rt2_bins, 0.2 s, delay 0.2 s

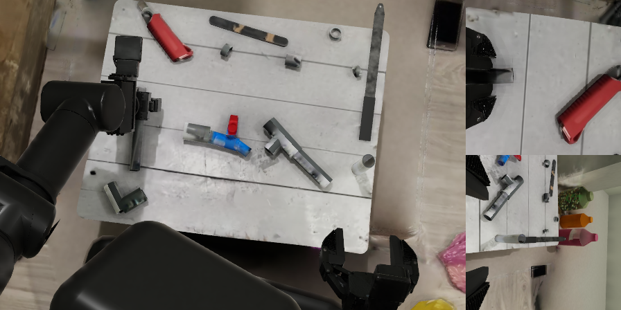R 263 -224 219, 80 12 -59, 13 -99 -2, 82. L 414 258 17, 26 5 -97, 19 -98 0, 17. Camera 148 -17 1330, 16 4 -99, 27 -96 0

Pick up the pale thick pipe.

0 128 128 128 128 128 128 0 128 128 128 128 128 128 255
